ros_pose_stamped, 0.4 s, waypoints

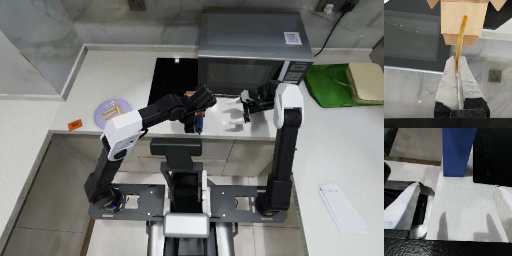R 369 -173 128, -6 94 -35, 100 6 0, 97. L 338 -8 254, 78 -6 -62, 3 100 -6, 5. Camera -147 -36 888, 49 3 -87, 4 -100 -2
right_pose: {position: {x: 0.3694, y: -0.1732, z: 0.1276}, orientation: {x: -0.561, y: -0.599, z: -0.392, w: 0.416}}
right_gripper: {position: 0.0967}
left_pose: {position: {x: 0.3379, y: -0.0083, z: 0.2538}, orientation: {x: 0.000, y: 0.901, z: -0.036, w: 0.433}}
left_gripper: {position: 0.0055}

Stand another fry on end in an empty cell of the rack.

right_pose: {position: {x: 0.3695, y: -0.1732, z: 0.1278}, orientation: {x: -0.561, y: -0.599, z: -0.392, w: 0.416}}
right_gripper: {position: 0.0979}
left_pose: {position: {x: 0.3416, y: -0.0115, z: 0.2458}, orientation: {x: 0.001, y: 0.905, z: -0.048, w: 0.423}}
left_gripper: {position: 0.0003}
